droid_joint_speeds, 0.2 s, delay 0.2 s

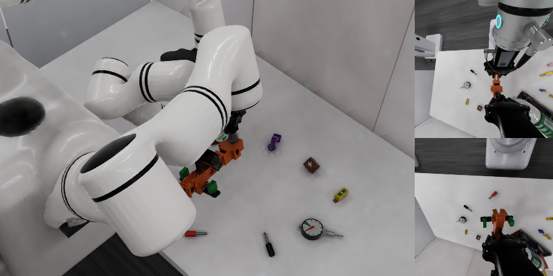R joints 93 112 -159 -93 -126 -94 111, 315 -43 132, 50 -19 -84, -7 96 -26, 19. L joints -81 -101 120 52 102 82 -55, 382 -27 174, 1 -26 -97, -7 96 -26, 7. Camera -194 -531 1012, 47 46 -75, 70 -71 0

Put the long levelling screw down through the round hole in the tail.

[0.00, 0.00, 0.00, 0.01, 0.00, 0.00, 0.00, 1.00, 0.01, 0.02, 0.03, 0.07, 0.01, -0.02, 0.41, 1.00]
